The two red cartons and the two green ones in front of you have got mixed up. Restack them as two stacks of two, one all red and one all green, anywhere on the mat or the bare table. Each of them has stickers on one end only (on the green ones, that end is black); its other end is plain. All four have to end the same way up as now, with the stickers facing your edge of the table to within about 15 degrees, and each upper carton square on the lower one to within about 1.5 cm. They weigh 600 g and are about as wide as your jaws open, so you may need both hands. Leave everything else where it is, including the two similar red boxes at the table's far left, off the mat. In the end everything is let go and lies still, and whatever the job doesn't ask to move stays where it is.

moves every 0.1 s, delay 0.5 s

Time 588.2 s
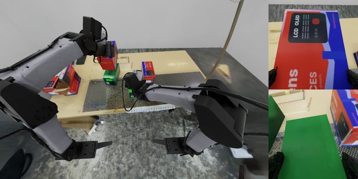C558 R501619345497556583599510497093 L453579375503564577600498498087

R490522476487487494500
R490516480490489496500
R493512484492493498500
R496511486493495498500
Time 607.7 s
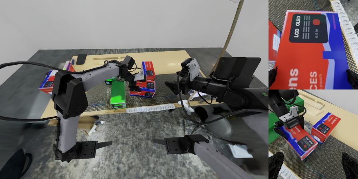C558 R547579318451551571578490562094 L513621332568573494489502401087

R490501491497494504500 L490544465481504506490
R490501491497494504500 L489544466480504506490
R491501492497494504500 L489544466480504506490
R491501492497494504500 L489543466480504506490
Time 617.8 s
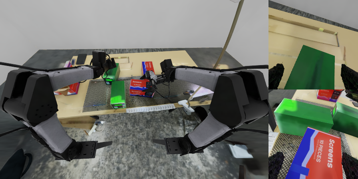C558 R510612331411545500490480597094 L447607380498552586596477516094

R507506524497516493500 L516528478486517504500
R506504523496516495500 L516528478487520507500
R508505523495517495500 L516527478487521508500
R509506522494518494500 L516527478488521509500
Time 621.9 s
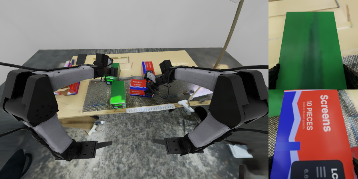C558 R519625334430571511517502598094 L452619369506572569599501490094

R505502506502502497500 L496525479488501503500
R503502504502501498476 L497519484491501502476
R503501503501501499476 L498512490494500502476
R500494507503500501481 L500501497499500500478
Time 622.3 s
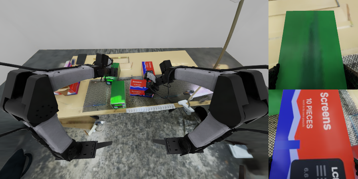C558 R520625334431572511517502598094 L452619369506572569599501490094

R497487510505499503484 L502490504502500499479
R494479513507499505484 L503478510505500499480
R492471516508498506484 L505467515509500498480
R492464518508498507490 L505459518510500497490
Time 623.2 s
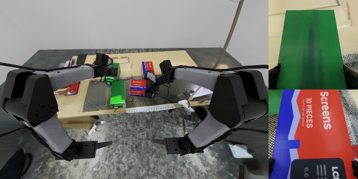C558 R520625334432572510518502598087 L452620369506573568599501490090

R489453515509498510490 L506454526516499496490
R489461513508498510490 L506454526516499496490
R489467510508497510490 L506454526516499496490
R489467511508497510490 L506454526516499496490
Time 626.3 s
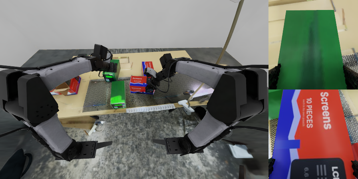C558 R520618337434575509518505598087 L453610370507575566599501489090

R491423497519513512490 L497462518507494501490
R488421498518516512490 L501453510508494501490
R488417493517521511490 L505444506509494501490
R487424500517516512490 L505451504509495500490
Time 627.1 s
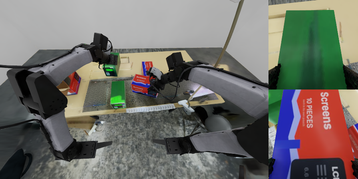C558 R525608328441577524539502592087 L454600378506574567600500492090

R485418523524508513490 L492442490514494499490
R488424521524504514490 L491445497515495498490
R486427526522509513490 L492453486513494499490
R485427525522507513490 L493460487511494499490
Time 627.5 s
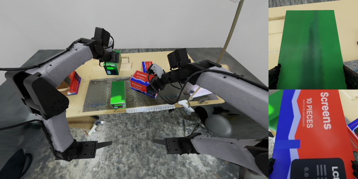C558 R523599324446577534555502584087 L458594375505575566600500493090

R485427524523505513490 L494461490511495499490
R487431523523503513490 L495457499513496498490
R484432530522508512490 L495457487513495499490
R484433529522507512490 L494457488513494499490
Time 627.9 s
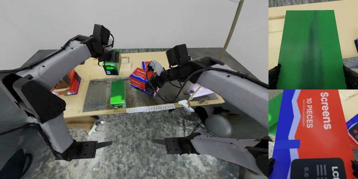C558 R522596326449577538562501579087 L459589371504574567600501494090

R484433528522505512490 L494457490513495499490
R484434530521506512490 L495455493514495498490
R484437541520512512490 L496456482514494498490
R484438539521510512490 L494459484513493499490
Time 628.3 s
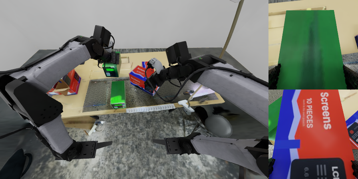C558 R521593327451577541566501575087 L459590367502576565600501495090

R484439547520514512490 L498456476514493498490
R486438541521511512490 L497456486514494498490
R486435538523508512490 L493460492514494498490
R487435529524505512490 L491462502514494498490
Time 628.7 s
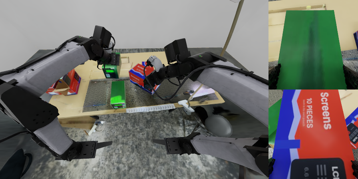C558 R520591329454577544570501572087 L460589363502577564600502495090

R486434531524506512490 L490466499513493499490
R485434530524505512490 L490467499513493499490
R486434530524504513490 L490467500513494499490
R487435529524503513490 L491464502513495499490
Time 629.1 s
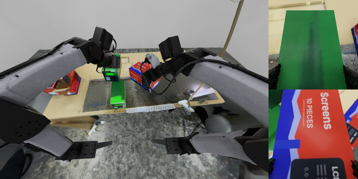C558 R519592334460579546577501564087 L462587355501577564600502496090

R492431542524509513490 L494462488513494499490
R492432542524509512490 L494462488513494499490
R492432540525508512490 L493463490513494499490
R493434532525506512490 L492464498513495498490
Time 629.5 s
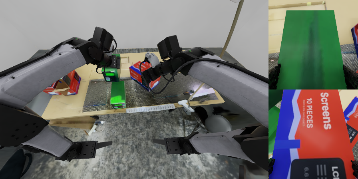C558 R519592335462579548579500562087 L462587354500577564600502497090

R498431543525512512490 L491467488512493499490
R497431542525511512490 L490470489512493500490
R496431540525509512490 L491469491512493499490
R494432533525506512490 L491467498512494499490
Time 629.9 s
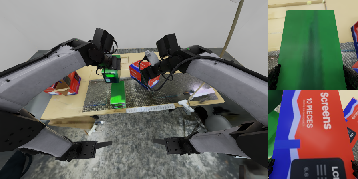C558 R519591338463579549580501559087 L463587351499576564600503498090

R494433531525505512490 L488469502512494499490
R493432531525504512490 L487470503512494500490
R493432531525504512490 L487470503512494499490
R493432531525504512490 L487470503512494499490
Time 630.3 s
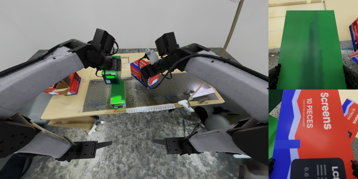C558 R519591341467579551584500555087 L464585347499576565600503498090

R493432531525504512490 L488470503512494499490
R493433531525504512490 L488470503512494499490
R493432530525504512490 L488470503512494499490
R494435532524505511490 L488470500512494500490
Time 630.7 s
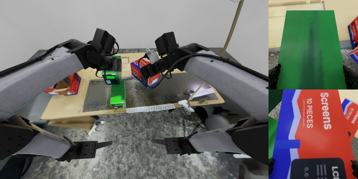C558 R520591341468579552585500553087 L465585346500576565600502498090

R503438543524511511490 L491469488511494500490
R503440542524511510490 L493470489511494500490
R511442552523516510490 L498473480510494499490
R511445551523515509490 L497479481508494500490
R514445558523519509490 L496484474507493501490
R510445548523515509490 L493485483507493501490
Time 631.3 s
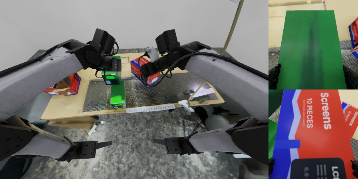C558 R519588343468578554585500552087 L464584346498575566600502500090

R513444553524518509490 L492485477507493501490
R512444548524516509490 L491484481507493501490
R514446557524520509490 L492486472507492502490
R511446549524517508490 L491486480506492502490
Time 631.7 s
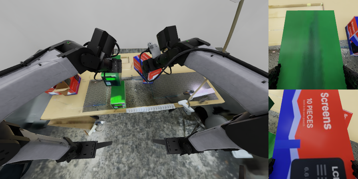C558 R523587349474577558591499542087 L466581339499573568600501501090

R513448555524521507490 L491489474506492502490
R510447546523517507490 L488490483506492503490
R505450547523520507490 L486493478506491504490
R503455543522521506490 L488494476506491504490
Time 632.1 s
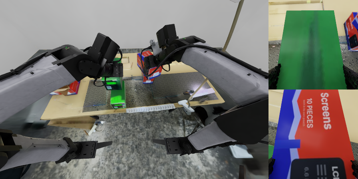C558 R527588357482577562595498531087 L468581332498573568600501502090

R502458541521521505490 L487495476507491504490
R501463534520518505490 L487497485507492503490
R499465525520514505490 L485498495508492502490
R498464521520511505490 L484497503508492502490
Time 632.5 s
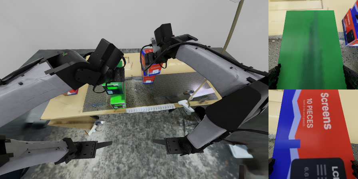C558 R530589365491576565598497517087 L470581324497573568600501503090

R498463521521509505490 L487495506509492502490
R498466521520508505490 L490491509511493500490
R498468522520508504490 L491490510511493500490
R498466523521507505490 L492491509511494500490
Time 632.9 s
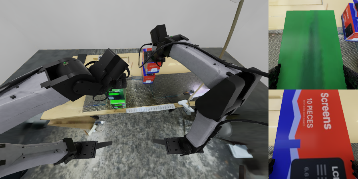C558 R531592371501575566600496503087 L472583316496573568600501504090

R497466524522507505490 L493490509511494500490
R497465524522507505490 L492489508511495500490
R497461524522506504490 L492487508510495500490
R496456525523506504490 L492485507510495500490
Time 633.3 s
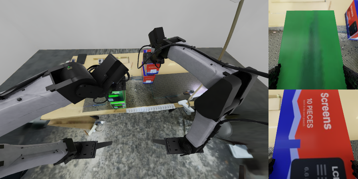C558 R531594370504575566600496498087 L471586316494574568600501507090

R496454525523505504490 L492484507510495500490
R497456524522505504490 L491484507510495500490
R497457523521505504490 L491484507510495501490
R497457523521505504490 L491484507510495501490
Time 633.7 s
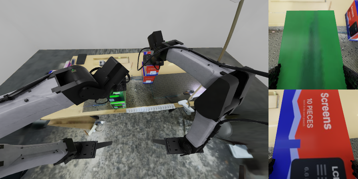C558 R532597370505576565600496497087 L471587316494573568600501508090

R497457523521505504490 L491485506510495501490
R497457523521505504490 L491485506510495501490
R495462524521505505490 L490491506508495502490
R493467525522504506490 L490497506507496503490
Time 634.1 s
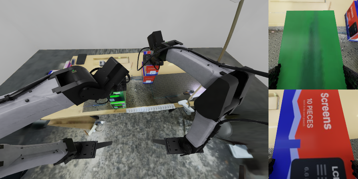C558 R531597371505575566600496496087 L471587316495573569600500508090

R492474525521503506490 L490503506506496503490
R492479523520502506490 L490508507506496503490
R493479521518502505490 L491508507506496503490
R494480519516502505490 L492506508507496502490
R495485515513502503490 L493505507506497502490
R496489512511502503490 L493505506506497502490
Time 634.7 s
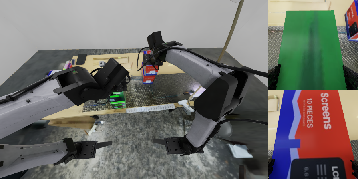C558 R531597371506574567600496495087 L472588316495573569600500508090

R496492511510501502490 L493504505505497502490
R496493510509501502490 L492502505505498503490
R497495509508501501490 L491504503503498504490
R497498507507501501490 L490506501502498504490
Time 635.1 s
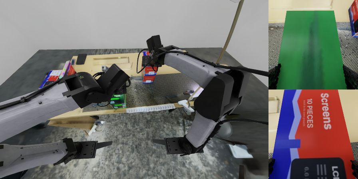C558 R530600373505572570600498495087 L471594315493574567600502508090

R497501506506501501490 L490508500501498505490
R498504506505501500490 L490511500501498505490
R498506505505501500490 L489513499500499506490
R498506505505501500490 L489513499500499506490
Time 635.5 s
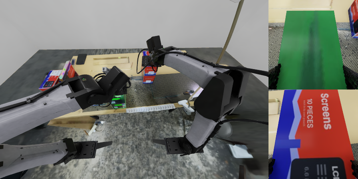C558 R530601374504571571600499495087 L471595316494573568600501508090

R498506505504501500490 L490512499500499506490
R498505505504501500490 L490512499499498506490
R498505505504501500490 L490512499499498506490
R497505505504501500490 L490512499499498506490
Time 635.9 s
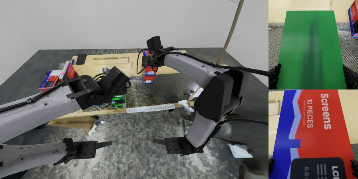C558 R530601374504570571600499495087 L471596316494573569600501508090

R498506505504501500490 L490512499499499506490
R497505505504501500490 L490512499499499506490
R498505505504501500490 L490512499499499506490
R498505505504501500490 L490512499499498506490
R498505505504501500490 L490512499499498506490
R498505505504501500490 L490512499499498506490
R498505505504501500490 L490511499499499506490
R498505505503501499490 L490511499499499506490
R498505505 L490511499499499506490
R498505504 L490511499499498506490
R498505504 L490511500499498506490
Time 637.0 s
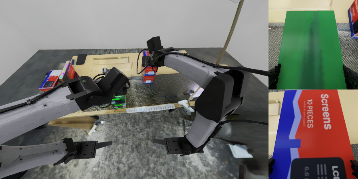C558 R530601374504569572600500495087 L471596316494572569600500508090

R498505504 L491511500499498506490
R498505505 L491511500499498506490
R498505505 L491511500499498506490
R498505504 L491511500499498506490
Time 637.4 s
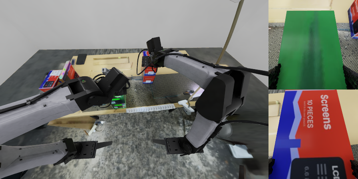C558 R530601374505568573600499494087 L471596316494572569600500508090

R498505504 L491511500499498506490
R498505504 L491511500499498506490
R498505504 L491510500499498506490
R498505504 L491511500498498506490
R498496505503500501490 L495504498499500503505
R499487505505500502490 L500497495500502501500
R499478505507500502490 L500497496500501501514
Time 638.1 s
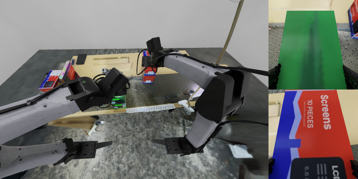C558 R530601374505568573600499494087 L471596316494572569600500508090

R499468505509500503490 L500498496
R500458505510500504490 L503480497504502494500
R500449505512500504490 L508463497508503487500
R501439505514500505490 L504445494512503482500
R501429505516500506490 L500434491514503480500
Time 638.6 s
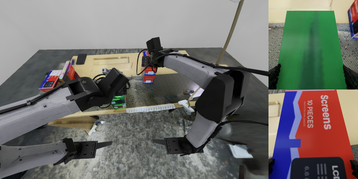C558 R530601374505568573600499494087 L471596316494572569600500508091

R502421503516500506490 L489445489509504489500
R502421503516500506490 L492473491502504498500
R502422503516500506490 L497494494497504503500
R501423505517500507490 L500505496495504505500
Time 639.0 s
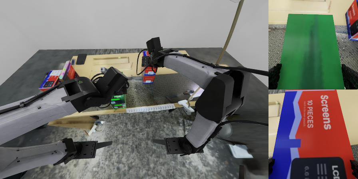C558 R530601374505568573600499494087 L471592316498569572600495508094

R501424506518500507490 L500507495494504505500
R501424506518500507490 L500507495494504505500
R501424506518500507490 L500507495494503505500
R501424506518500507490 L500507495494503505500
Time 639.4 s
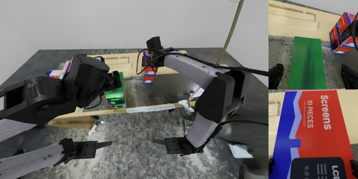C558 R530600373505569572600498494087 L469574314509557582597477505094

R501424506518500507490 L500507495494503505500
R501424506518500507490 L500508496495503505500
R501424506518500507490 L500508496495503504500
R500426507518500507490 L501508496495503504500
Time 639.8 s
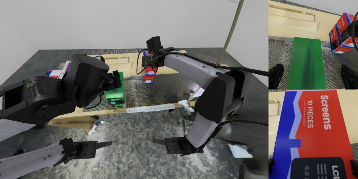C558 R530600373505569572600498494087 L469573314509557582597478505094

R501424505518499507490 L490500494494504508500
R501447504514499505490 L475499491493505511500
R501473503509499504490 L462498488492506513500
R499494504506499502490 L457500484491507514500
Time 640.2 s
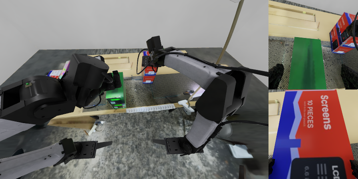C558 R530600373506569572600498494087 L469573314509557582598478505094

R498505505503499502490 L457499481492509512500
R498512504502499501490 L459500481492511511500
R498513504501499501490 L462502482492512510500
R498510504 L475507484492511508500
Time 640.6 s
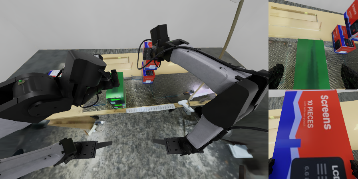C558 R530584373502561579600503495087 L465572314506558581598483505094

R498508505502499502490 L483510486492512507500
R498509505502499502490 L488512488491511507500
R497509505502499502490 L487512489492510506500
R497509505502499502490 L489510489493509505500
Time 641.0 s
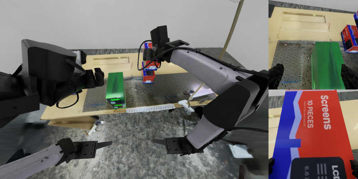C558 R530586373503562578600502495087 L449567312502559581599491504094

R497508506502499502490 L493508489493509503500
R497507506503499502490 L495508489493509502500
R497507506503499502490 L497508490493508502500
R497508506502499502490 L498506490495508501500
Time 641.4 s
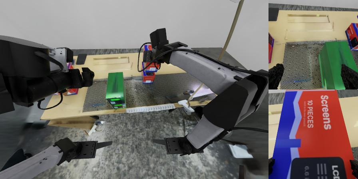C558 R531589372503564577600501495087 L441565311502560580600496501094

R497507506502499502490 L498504490496508501500
R497507506502499502490 L498503491496507500500
R497506506502499502490 L501504491495507500500
R497506507502499502490 L504506492495506500500
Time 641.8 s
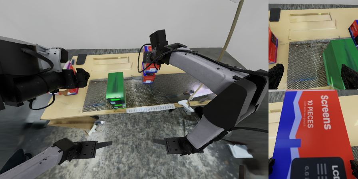C558 R531590372503565576600501495087 L436565310502561579600499498094

R497506507502499502490 L506506492495506500500
R497506506502499502490 L506505493496505499500
R497506506502499502490 L506505493496505499500
R497506506502499502490 L506505493496505499500
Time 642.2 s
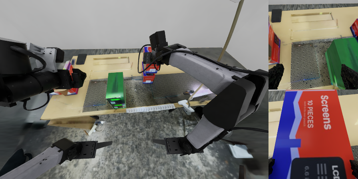C558 R531591371503565576600501495087 L433564310502562579600501497094

R497506506502499502490 L506504493496505499500
R497506507502499502490 L506505493496505499500
R497505506 L506505493496505499500
R498504506 L506505493496505499500
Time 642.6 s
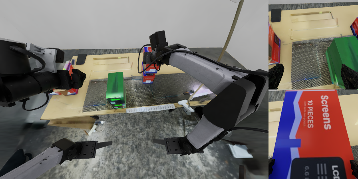C558 R531591371503565576600501495087 L433565310502562578600501496094

R499503506 L506504493496505499500
R499504505 L506504493496504499500
R499504505 L504504494496504499500
R500504505 L504503494497503499500
R500504505 L504502495497503499500
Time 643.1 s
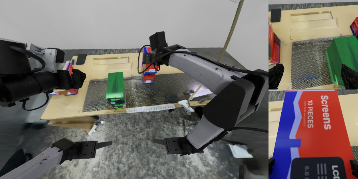C558 R530592371502565576600502496087 L433565309503562578600501496094

R500504505 L503502495498503499500
R499504505 L503501495498503499500
R500504505 L503501496498503499500
R500504504 L503501496498502499500
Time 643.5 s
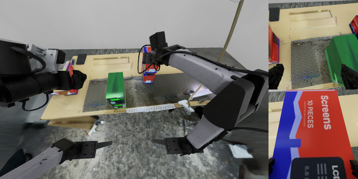C558 R530592372501565576600502496087 L433566309504563577600501494094

R500504504 L503501496498502499500
R500505503 L503501496498502499500
R500504503 L503501496498502499500
R500504503 L503501496498502499500
